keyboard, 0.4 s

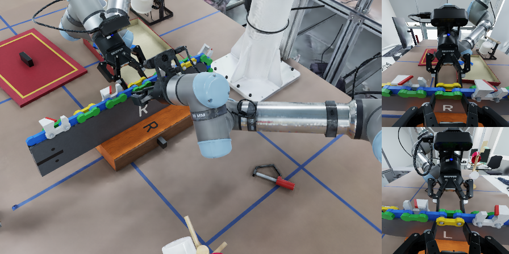R -111 721 792, 57 55 -61, -74 0 -68, 64. L -86 716 763, -55 59 59, 73 -1 69, 64. Camera 904, 5 75 66, 100 -7 0

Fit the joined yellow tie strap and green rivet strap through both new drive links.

R> d1 s1 x40 L> w1 x40
